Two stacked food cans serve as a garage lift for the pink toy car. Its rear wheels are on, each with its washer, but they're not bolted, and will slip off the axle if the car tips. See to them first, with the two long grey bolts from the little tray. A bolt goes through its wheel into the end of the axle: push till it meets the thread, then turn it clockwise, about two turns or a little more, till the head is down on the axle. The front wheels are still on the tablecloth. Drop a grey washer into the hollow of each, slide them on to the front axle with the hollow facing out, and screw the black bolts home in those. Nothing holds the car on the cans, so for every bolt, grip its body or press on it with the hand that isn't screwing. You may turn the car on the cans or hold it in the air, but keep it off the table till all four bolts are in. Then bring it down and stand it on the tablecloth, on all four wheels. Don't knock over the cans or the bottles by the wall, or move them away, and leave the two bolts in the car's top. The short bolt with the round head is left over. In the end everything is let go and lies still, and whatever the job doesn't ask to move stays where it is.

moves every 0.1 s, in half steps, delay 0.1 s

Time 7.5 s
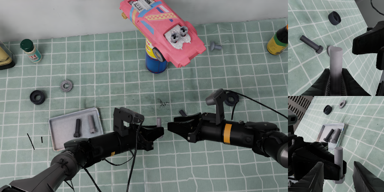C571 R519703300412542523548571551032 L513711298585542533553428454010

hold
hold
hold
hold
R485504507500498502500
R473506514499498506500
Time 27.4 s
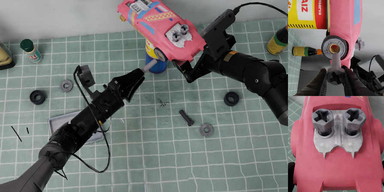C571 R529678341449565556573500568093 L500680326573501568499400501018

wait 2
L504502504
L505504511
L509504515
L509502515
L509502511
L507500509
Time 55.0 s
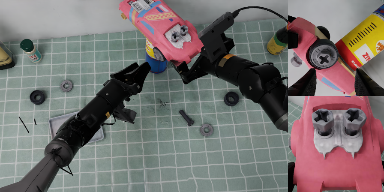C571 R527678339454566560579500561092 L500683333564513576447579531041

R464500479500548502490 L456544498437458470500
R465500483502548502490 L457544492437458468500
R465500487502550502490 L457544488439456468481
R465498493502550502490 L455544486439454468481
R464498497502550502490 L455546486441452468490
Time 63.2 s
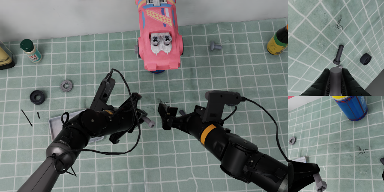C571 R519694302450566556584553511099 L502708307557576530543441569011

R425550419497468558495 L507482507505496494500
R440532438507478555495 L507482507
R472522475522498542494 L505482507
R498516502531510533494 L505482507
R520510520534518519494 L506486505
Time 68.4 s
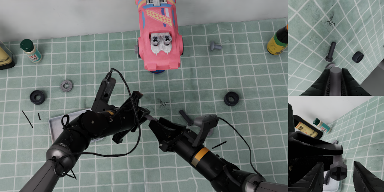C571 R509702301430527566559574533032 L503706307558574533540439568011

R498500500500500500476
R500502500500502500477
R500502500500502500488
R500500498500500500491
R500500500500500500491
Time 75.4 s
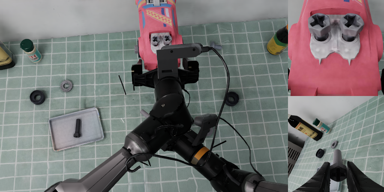C571 R509702302430527566559574533018 L513678333495564576600500507097

L500500500500500500494
L500500500500500500494
L500500500500500500494
L500500500500500500495
L500500500500500500495
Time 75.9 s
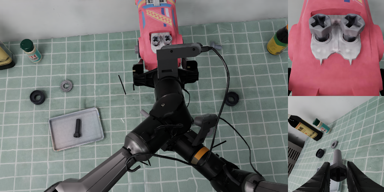C571 R509702302430527566559574533018 L513679333495564576600500507093

L500500500500500500507
hold
hold
hold
R503494506517496488490 L488500499500514500490
R507486513535492473490 L476500498500526500490
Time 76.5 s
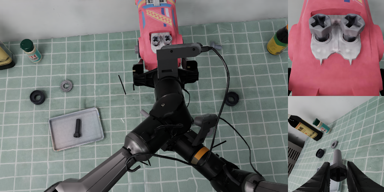C571 R509702302430527566560573534018 L513679333495564577600500506093

R508480517550488460490 L466500499500538500490
R510474523558486455490 L462500500500542500490
R510468523563484454490 L462500502500544500490
R508464523565484454490 L462498502500544500490
R508462523567486452490 L461498504500544500490
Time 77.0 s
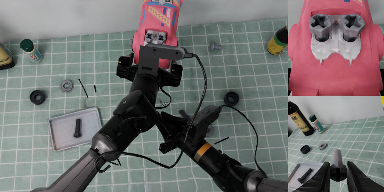C571 R511700305431525568572536560018 L505679335517564575597501477093

R508462523567486452490 L461498506500544500490
R510462523567486450490 L463500509500546500490
R512464523567488450490 L467500509500546500490
R512464521567488450490 L469502511500546500490
R512464521567490450490 L473502512500546500490
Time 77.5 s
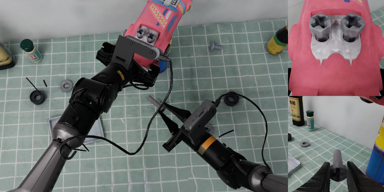C571 R513696309432520570568481571018 L497679338539564566586501448093

R512464521565490450490 L479500514500546500490
R512464521565492450490 L483500514498546500490
R514464519565492450490 L489500511498538498490
R514464519565492450490 L493500505498532498490
R514464519565494448490 L500500498498520498490
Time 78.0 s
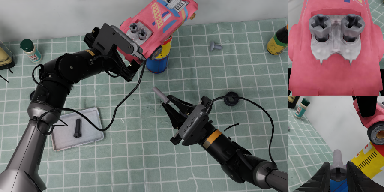C571 R516692313433515572549436559018 L492679342554564554570501429093

R514464517565494448490 L505500494498512498490
R516466518563496448490 L507500493498506498490
R516466518563496448490 L509500493
R516466518563496448490 L509500493
R516466518563496448490 L507500493
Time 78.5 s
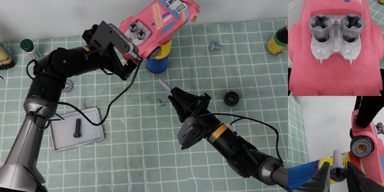C571 R519688317434510574515405526018 L492679343556564552567502426093

R519466516563498448490 L507500493
R519466516563498448490 L507498495
R517468514559500451490 L506498497
R513470513554500455490 L504498498
R506472517546500462490
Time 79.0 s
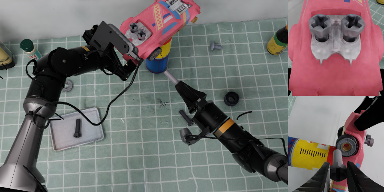C571 R523685320435504575475405484018 L492679342557564551566501425093

R502474522539500470490
R492480525526500480490
R483488527515500489490
R486494519507500495490
R491498509
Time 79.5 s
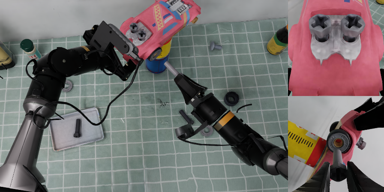C571 R522681324435500576462413467018 L492679342557564551566501425093

R496502504
R498504502
R498504504
R498504504
R498504502
hold
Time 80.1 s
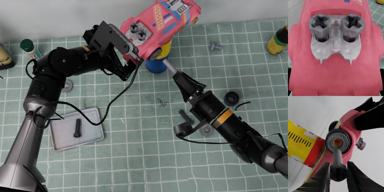C571 R521681325435500576461414467018 L492679342558564551566501425093

hold
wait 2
R496500504
R489500507500498502490
R485500509
R485500509
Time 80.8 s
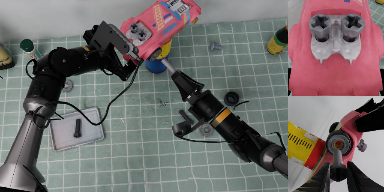C571 R520682326434500575461414467018 L492679342558564551566500425093

R485498507
R487498509500498500490
R489500509
R491500509
R491500507
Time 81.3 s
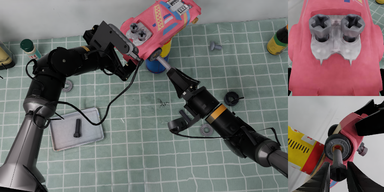C571 R517681328434500575462414466018 L492679342558564551566500425093

R491500505
R493500505
R495498508
R493498507
R493498507
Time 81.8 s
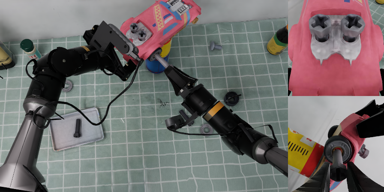C571 R516681329434500575462414466018 L492679342558564551566500425093

R491500505
R493500505
R496500504
hold
hold
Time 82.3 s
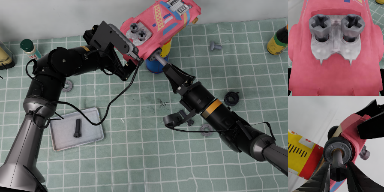C571 R515681331434501575461414466018 L492679342558564551566500425093

hold
R491498507500500502508
R485498515
R487500513
R489500513
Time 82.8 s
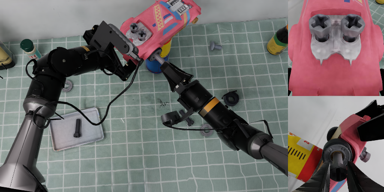C571 R513681332433500575462414466018 L492679342558564551566500425093

R487500513
R487500515
R489500513
R489500513
R491500509
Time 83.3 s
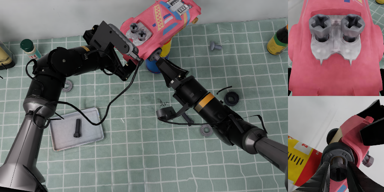C571 R511682335434500575462414466018 L492679342558564551566500425093

R491500509
R491500507
R495500506
hold
hold
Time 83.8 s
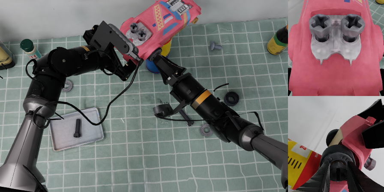C571 R509682336434500575462414467018 L492679342558564551566500425093

hold
R498500500469498535500
R498500500439496569500
R500502500415496596500
R500502500406496606500
R500502500403496609500
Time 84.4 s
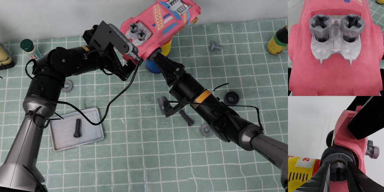C571 R509681336433500575496400497018 L492679342558564551566500425093

R500504500401496609500
R500504500401498609500
R500504500401498609500
R500506498401498609500
R500506498401496609500
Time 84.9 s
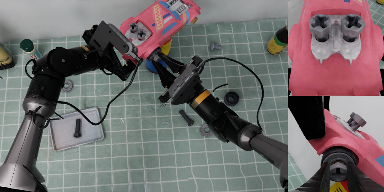C571 R509680337434500575566453558018 L492679342557564551566500425093

R500506498402496607500
R500508498402496607500
R500508496402496607500
R498508496402496607500
R498508496404496605500
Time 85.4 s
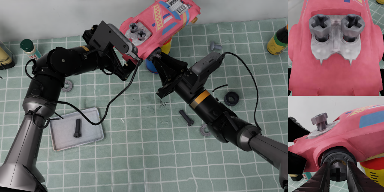C571 R510681337434500575568543560018 L492679342558564551566500425093

R499506494404494605500
R499506494404494605500
R499504494404494605500
R499504494404494605500
R497504494404494605500
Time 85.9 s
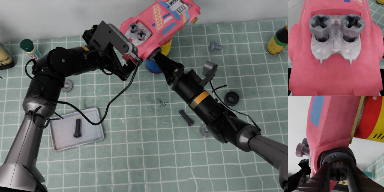C571 R510681338434500575508599507018 L492679342558564551566500425093

R497502494435494570500
R499502494467496535500
R499502494489496507524
R499500494498498498524
R499498494500498496514
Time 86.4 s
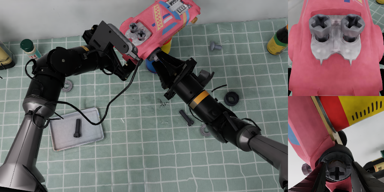C571 R510683337433501575469591471040 L492679342558564551566500425093

R499494494
R500492496
R500494496
hold
hold
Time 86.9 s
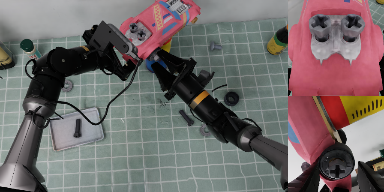C571 R510682337433501574470591472041 L492679342558564551566500425093

hold
R500504498
R500504498
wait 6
R500500502531500465500
R500500502563502432500
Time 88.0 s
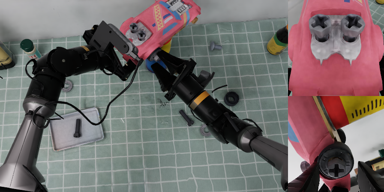C571 R510682337433501574474593475041 L492679342558564551566500425093

R500500502587502404500
R502500500596502395500
R502500502596504393500
R502500502598504395500
R502500502598504395500
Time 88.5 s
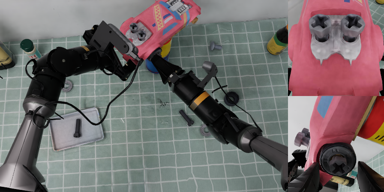C571 R509682336433502574536588530041 L492679342558564551566500425093

R502500504598504395500
R502504504598504393500
R502504504596504393500
R502504504596504393500
R502504504596504395500
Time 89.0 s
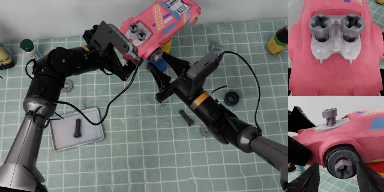C571 R509681336433502574574506567041 L492679342558564551566500425093

R502504504598504395500
R501504506598504393500
R503504506598504393500
R503504506596504393500
R503504506596504395500
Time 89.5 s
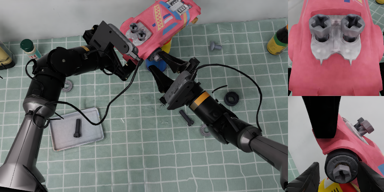C571 R509681335433501575542418539041 L492679342558564551566500425093

R503504506596504395500
R503502506596504395500
R503500506596504395500
R505500509565502428500
R507498511534502463500
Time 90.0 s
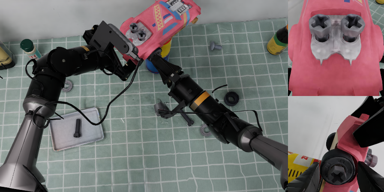C571 R508682335433500574472407475041 L492679342558564551566500425093

R507498511509502489495
R505496509502502500495
R505496509500500502495
R505494509500500502495
R503494508500502502495
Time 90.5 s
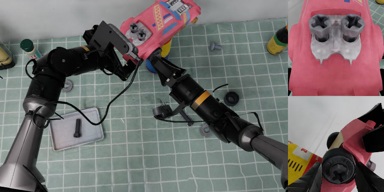C571 R509682336433501574461414466034 L492679342558564551566500425093

R501494506500502504495
R500494504500500504495
R500498504500500502495
R500498502500500502495
R500500502500500500495
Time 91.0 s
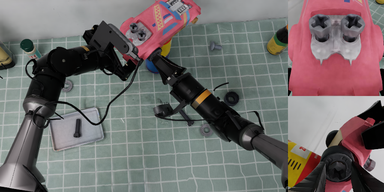C571 R509681336433500574462414466026 L492679342558564551566500425093

R500502502500500500495
R500502500500500500495
R500502500500500500495
R500502500500500500495
R500502500500500500495
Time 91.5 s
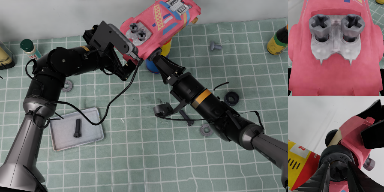C571 R509681336433500574462414466019 L492679342558564551566500425093

R500502500500500500495
R500502500500500500495
R500502500500500500508
R498502502
R500502502469500535500
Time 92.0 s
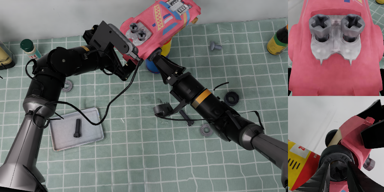C571 R509681336433500574463414466019 L492679342558564551566500425093

R500502502437498568500
R500502502413498596500
R500502500404498605500
R500504500402498607500
R498504500401496609500
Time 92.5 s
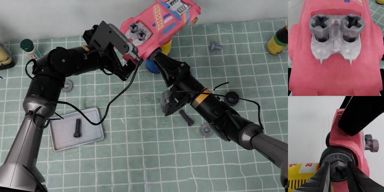C571 R509681337433500574511401510019 L492679342558564551566500425093

R498504500401496609500
R498504498401496609500
R498504498399496609500
R498504498399496609500
R500504498399498609500
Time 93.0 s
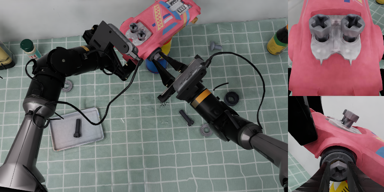C571 R510681337433500574571471564019 L492679342558564551566500425093

R500506498400498607500
R498506498402496607500
R498506498402496605500
R498504496402496605500
R498504496402496605500
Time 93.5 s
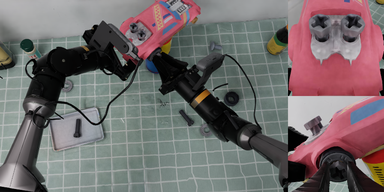C571 R510681338433500574560560554019 L492679342558564551566500425093

R498504496402496605500
R496504496402496605500
R496502496402496605500
R498502496402496605500
R498500496433496570500
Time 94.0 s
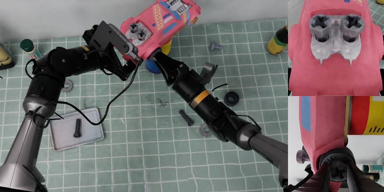C571 R510682338433499574485598487019 L492679342558564551566500425093

R498500496465498535500
R497500494487498509524
R497498494496498500524
R495498493500498498514
R495494493
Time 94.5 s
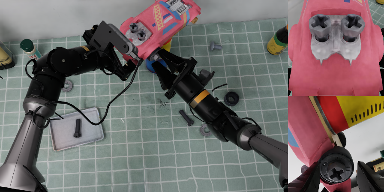C571 R510683338433501575469591472041 L492679342558564551566500425093

R497494494
R498494496
R498496496
hold
hold
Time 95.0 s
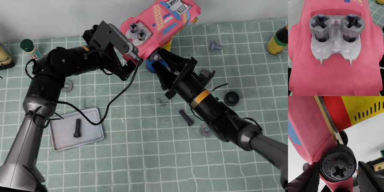C571 R510682338433500574470591473042 L492679342558564551566500425093

hold
hold
R500502500529502465500
R500502500561502429500
R502502500585504404500
R504502502594504394500
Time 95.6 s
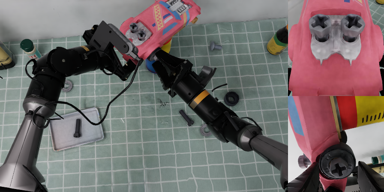C571 R509682337433501574492599491042 L492679342558564551566500425093

R504502502596506393500
R504502502596506393500
R504502502596506395500
R504504502596504395500
R504504502596504395500
